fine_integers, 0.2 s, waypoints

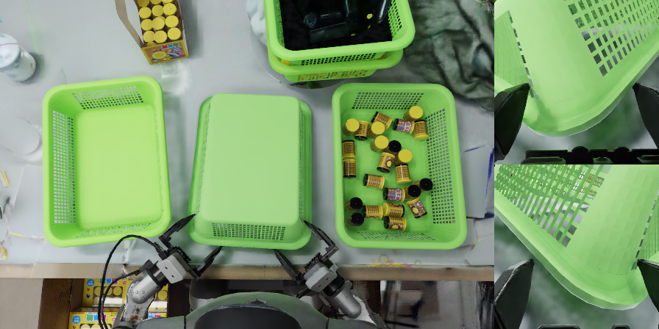R 151 -80 56, 75 65 -12, 65 -71 25, 82. L 163 105 60, 69 -72 -10, -72 -65 -24, 82. Camera 144 5 875, 20 1 -98, 0 -100 -1
15127,-8042,5626,-19039,-9988,-18562,8180,16251,10522,5995,18038,-10442,18173,8180

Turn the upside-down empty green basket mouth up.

14829,-7099,6401,-18352,-10325,-18723,8180,15878,9638,6648,17496,-10798,18054,8180
